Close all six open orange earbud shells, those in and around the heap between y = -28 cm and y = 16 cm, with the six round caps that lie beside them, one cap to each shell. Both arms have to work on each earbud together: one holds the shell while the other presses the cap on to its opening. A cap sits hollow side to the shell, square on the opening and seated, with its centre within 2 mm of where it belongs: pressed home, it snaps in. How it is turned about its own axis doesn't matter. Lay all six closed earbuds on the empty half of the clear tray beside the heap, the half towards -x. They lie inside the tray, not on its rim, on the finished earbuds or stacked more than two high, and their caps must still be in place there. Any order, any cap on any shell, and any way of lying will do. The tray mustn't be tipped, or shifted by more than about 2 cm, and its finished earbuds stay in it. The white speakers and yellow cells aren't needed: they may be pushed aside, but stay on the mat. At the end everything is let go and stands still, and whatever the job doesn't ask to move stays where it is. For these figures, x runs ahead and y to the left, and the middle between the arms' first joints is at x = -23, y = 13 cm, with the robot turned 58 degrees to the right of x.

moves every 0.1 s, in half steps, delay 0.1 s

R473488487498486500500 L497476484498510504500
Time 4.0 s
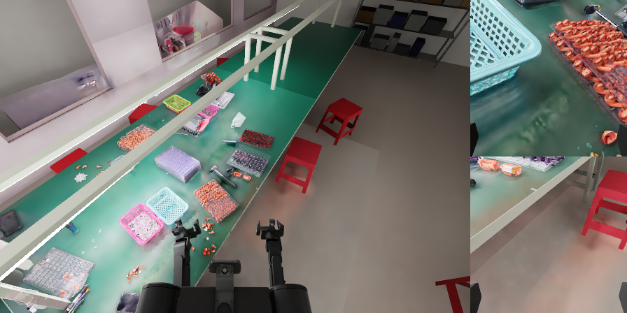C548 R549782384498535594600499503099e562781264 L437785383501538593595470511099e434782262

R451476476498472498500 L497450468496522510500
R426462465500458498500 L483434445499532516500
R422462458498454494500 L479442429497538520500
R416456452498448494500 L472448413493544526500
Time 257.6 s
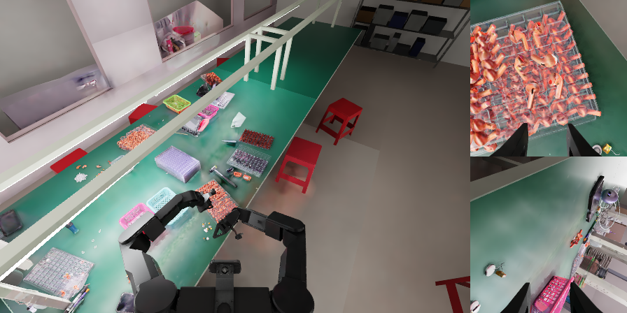C548 R474781359433549445480416449027e568727351 L468772402552582523541500409027e389724336

L496496500
L494498500
hold
hold
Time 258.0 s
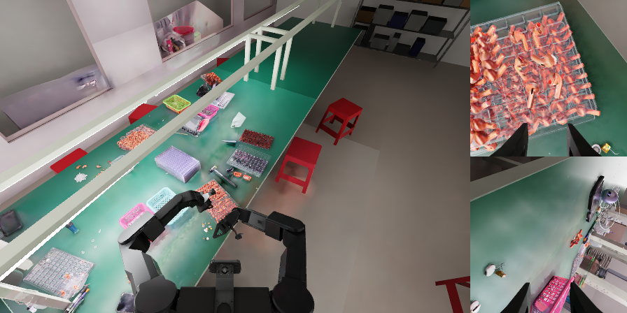C548 R474781359433549445480416449027e568727351 L468771402553582523541500409027e388724336

hold
hold
hold
hold
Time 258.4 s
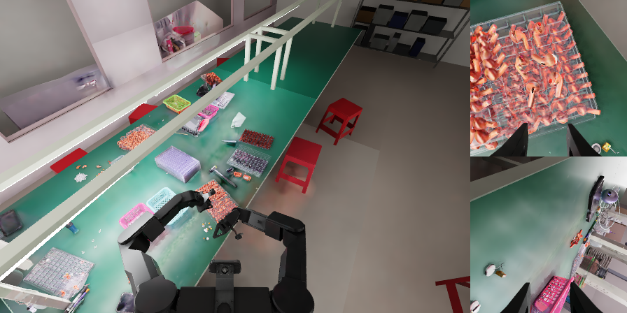C548 R474781359433549445480416449028e568727351 L468771402553582523541500409027e388724336

hold
hold
hold
hold
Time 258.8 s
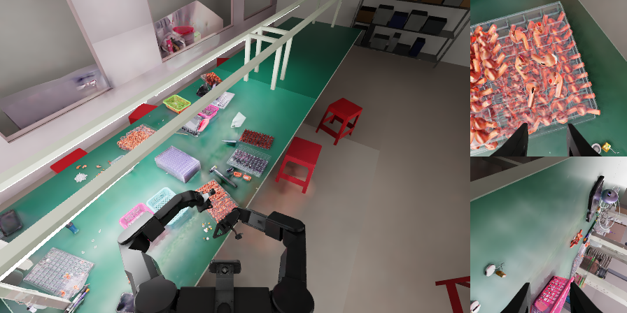C548 R474781359433549445480416449028e568727351 L468771402553582523541500409027e388724336

hold
hold
hold
hold
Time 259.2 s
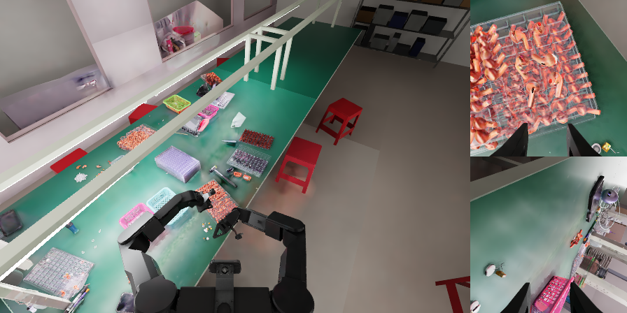C548 R474781359433549445480416449028e568727351 L468771402553582523541500409027e388724336

done
